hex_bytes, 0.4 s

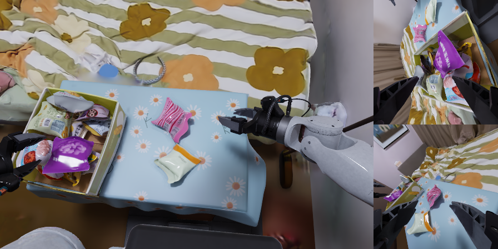R 127 707 290, -75 48 46, 66 56 50, 77. L -398 675 180, 39 75 54, -42 66 -62, 76. Camera 881, 0 94 35, 100 0 0

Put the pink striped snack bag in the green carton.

6C971EAC36B7821EB100C9843DF91C5B68F46D807E
